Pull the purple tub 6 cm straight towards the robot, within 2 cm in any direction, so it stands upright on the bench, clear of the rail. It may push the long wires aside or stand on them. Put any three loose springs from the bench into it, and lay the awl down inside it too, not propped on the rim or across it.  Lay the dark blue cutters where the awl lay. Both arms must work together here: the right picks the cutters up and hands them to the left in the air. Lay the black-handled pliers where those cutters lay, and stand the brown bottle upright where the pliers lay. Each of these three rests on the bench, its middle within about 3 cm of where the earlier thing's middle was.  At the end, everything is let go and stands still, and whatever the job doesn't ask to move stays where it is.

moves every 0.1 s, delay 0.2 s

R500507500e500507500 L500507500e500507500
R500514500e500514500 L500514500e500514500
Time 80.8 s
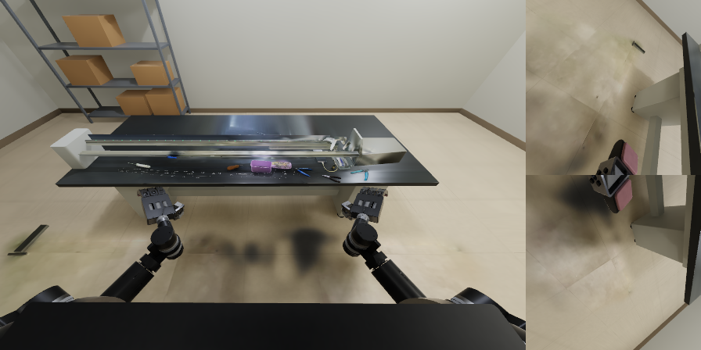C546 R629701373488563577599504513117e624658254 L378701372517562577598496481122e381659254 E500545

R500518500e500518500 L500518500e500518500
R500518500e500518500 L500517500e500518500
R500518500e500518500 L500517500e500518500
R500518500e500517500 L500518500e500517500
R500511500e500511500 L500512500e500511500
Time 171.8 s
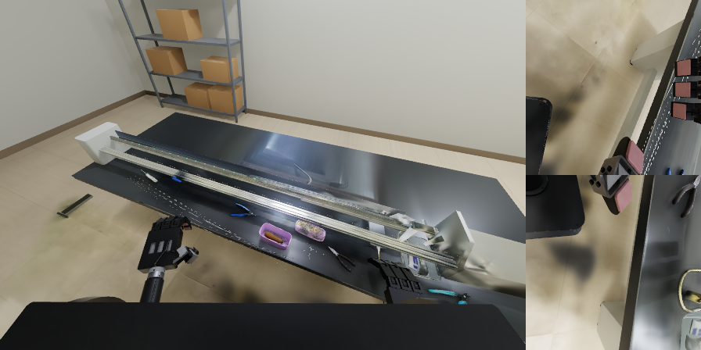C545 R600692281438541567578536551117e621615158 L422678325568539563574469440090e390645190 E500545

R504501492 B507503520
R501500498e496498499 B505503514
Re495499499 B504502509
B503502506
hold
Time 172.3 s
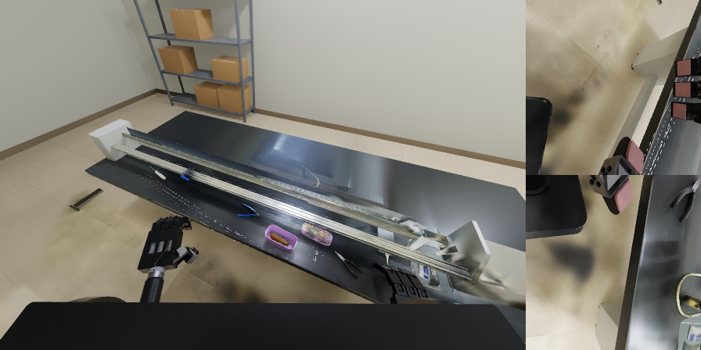C545 R604695280440541568580536549117e621615159 L423681329568539562573469439090e391648194 E500545

hold
hold
hold
hold
hold
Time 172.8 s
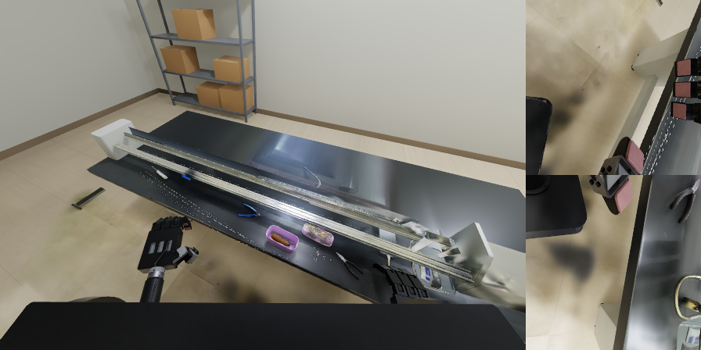C544 R603691279440541569580536548117e614612159 L423678331569539562573469438090e389644196 E500545

R501498512495506503500
R502496523490511505500
R502493528490513506500
R503494529490513506500
R506497520495507504500
R509500509
R512502500
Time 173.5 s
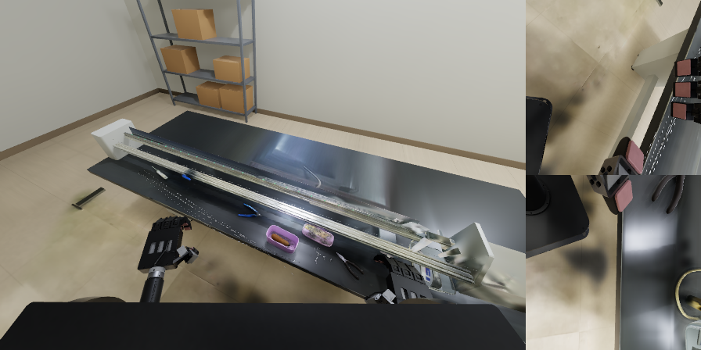C544 R605690291450549571584548526117e595615163 L423678331569539562573469438090e389644196 E500545

R514501495
R515500493
R514500493
R507493494494500502500
R500486495489500505500
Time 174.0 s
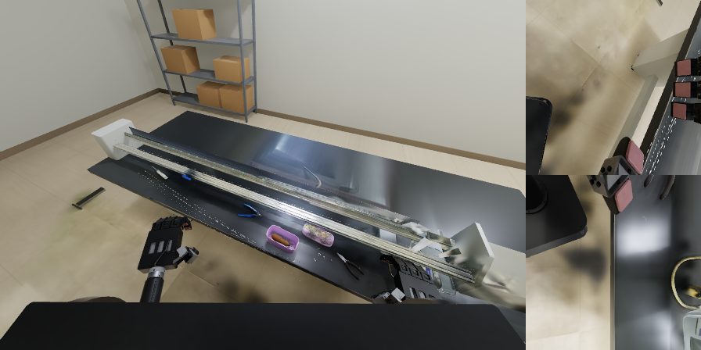C544 R612690290450548572583549525117e594615164 L423678331569539562573469438090e389644196 E500545

R498485495490501506500
R498487494492501504500
R498493494496501502500
R497498493
R497505498504500498500
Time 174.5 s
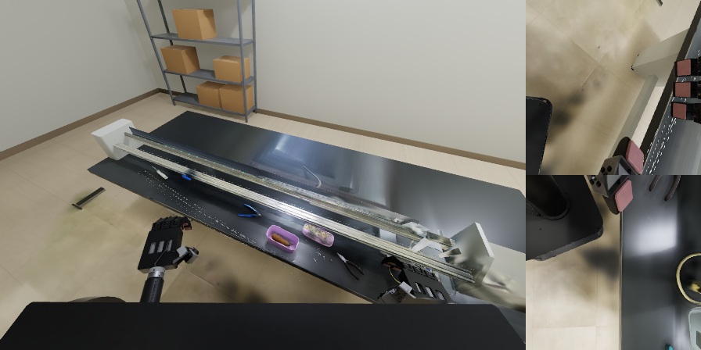C544 R611684287446555563579558517117e582612166 L423678331569539562573469438090e389644196 E500545

R497510504508500497500
R487510507507499497500
R479508510506499497500
R479505505506500497500
R482503500506500497500e502499498
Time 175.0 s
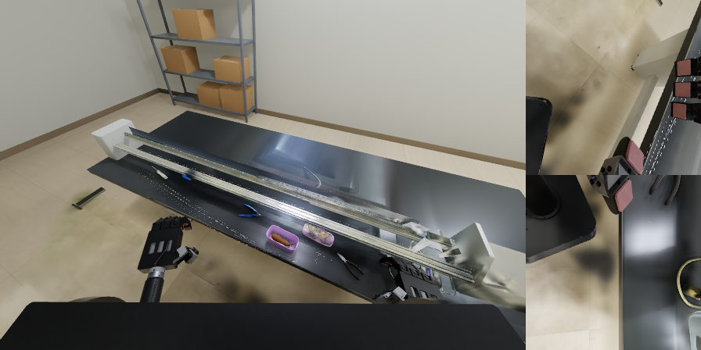C544 R606688289449550569582553523117e591611162 L423678331569539562573469438090e389644196 E500545

R483502482509501496500
R485500466512502494500
R498501473506510496500
R513501487500519499500
R521499495499523501500
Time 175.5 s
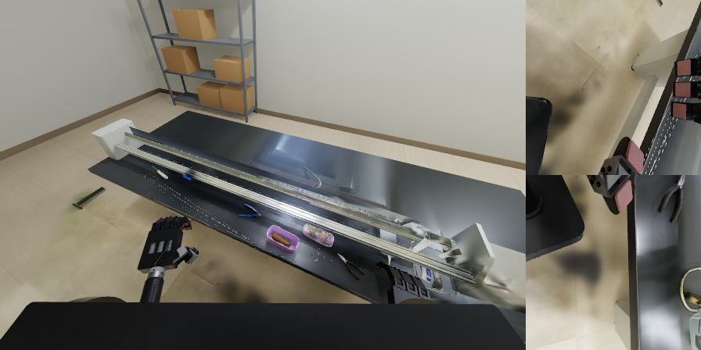C544 R600688280459543580588542523117e590609161 L423678331569539562572469438090e389644196 E500545

R523499497500523501500
R525499498500523501500
R527499499499523501500
R516499500500513501500e484506515
R502500501e504505500
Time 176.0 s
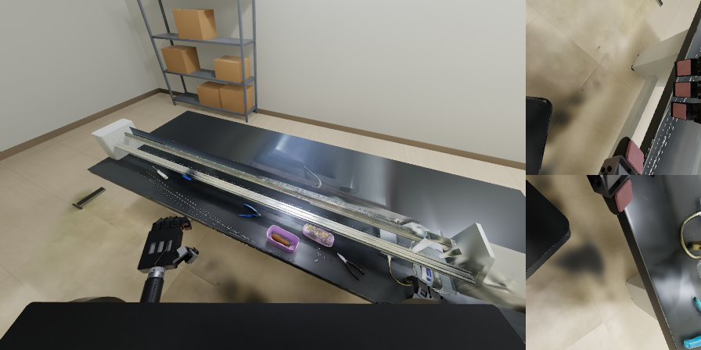C544 R613687278492544590590542487117e570607168 L423678331569539562573469438090e389644196 E500545

hold
hold
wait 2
R505521497504495494500
R510542494508490489500
R510531499504493492500
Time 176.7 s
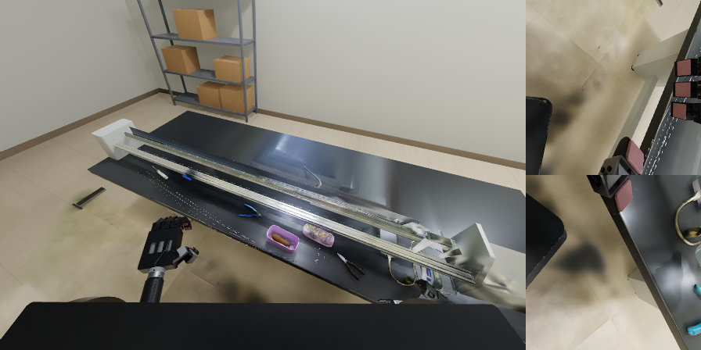C544 R615689278497542591589542483117e568609171 L423678331569539562573469438090e389644196 E500545

R509512504500498498500
R504502504500499500500e513507499
R500500502500498500500e515505497
R497500502501497500500
R497500502
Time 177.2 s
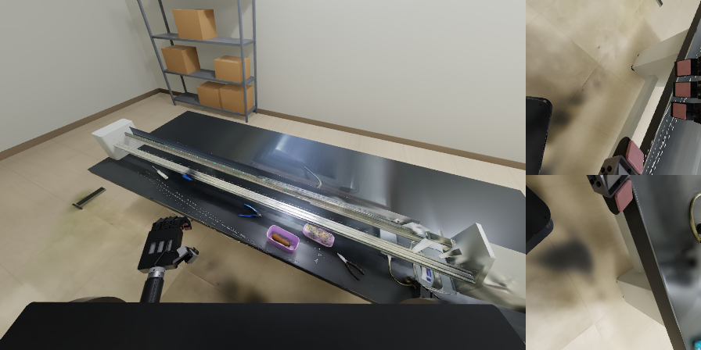C544 R619699278493537592593535493117e582619171 L423678331569539562572469438090e389644196 E500545

R497500502500498500500
R497500502500497500500
R498500501500496500500
R499500501500496500500
R499500497
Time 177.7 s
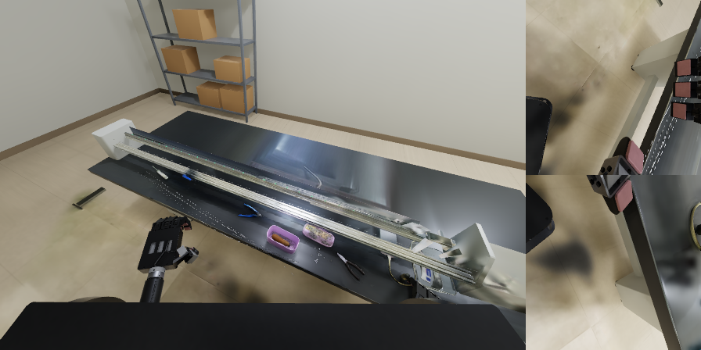C544 R617699279488537592594535498117e585620170 L423678331569539562572469438090e389644196 E500545

R498500495e507499496
R493496488e504493492
R488492483
R498486501502505494494
R508480522504511488494
